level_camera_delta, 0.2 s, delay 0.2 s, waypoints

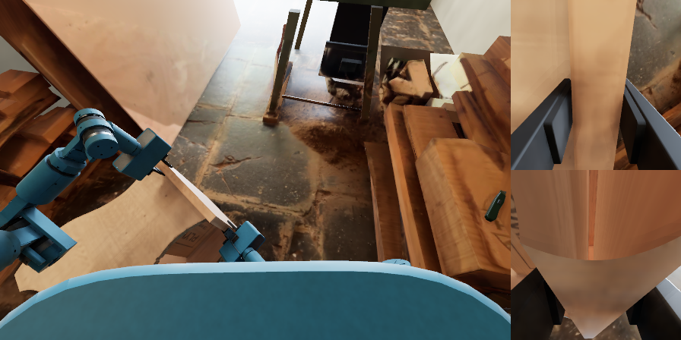R -109 792 313, -53 43 73, 68 -29 67, 28. L -315 607 452, 17 95 27, 64 -31 71, 28. Base. Camera 1262, 0 81 59, 100 1 0

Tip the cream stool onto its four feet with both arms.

R498496501500500500490 L498498498499501500489 B500500500
